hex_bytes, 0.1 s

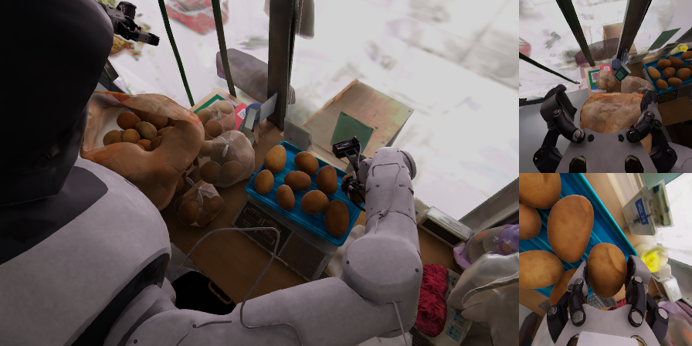R 281 798 455, -1 92 39, 95 -10 28, 64. L -287 469 731, 66 57 49, 61 -1 -80, 120. Camera 958, 0 85 53, 100 0 0

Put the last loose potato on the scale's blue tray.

8017FB8227FF809807CF3800800800800800800000
